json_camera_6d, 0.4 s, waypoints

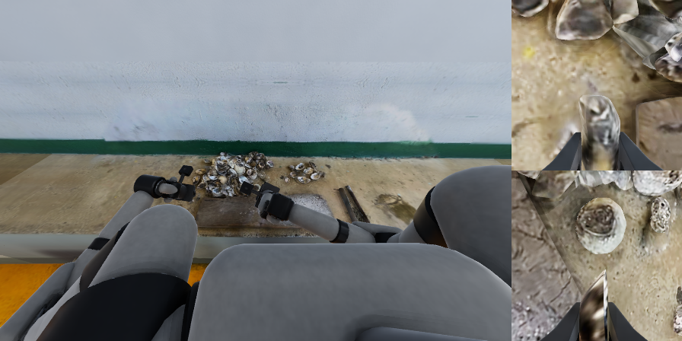R 32 104 634, -15 1 99, 41 -91 7, 14. L -292 107 657, 9 25 96, 98 12 -13, 19. Base. Camera 612, 0 -70 -72
{"right": {"position": [0.032, 0.104, 0.634], "rotation": [-0.901, -0.415, -0.129, 0.409, -0.910, 0.071], "gripper": 0.014}, "left": {"position": [-0.292, 0.107, 0.657], "rotation": [0.151, -0.959, 0.238, 0.984, 0.124, -0.126], "gripper": 0.019}, "base": [0.000, 0.000, 0.000]}

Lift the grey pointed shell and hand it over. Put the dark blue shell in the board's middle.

{"right": {"position": [0.038, 0.136, 0.610], "rotation": [-0.943, -0.258, -0.208, 0.262, -0.965, 0.012], "gripper": 0.000}, "left": {"position": [-0.292, 0.107, 0.657], "rotation": [0.151, -0.959, 0.239, 0.984, 0.124, -0.126], "gripper": 0.000}, "base": [0.000, 0.000, 0.000]}
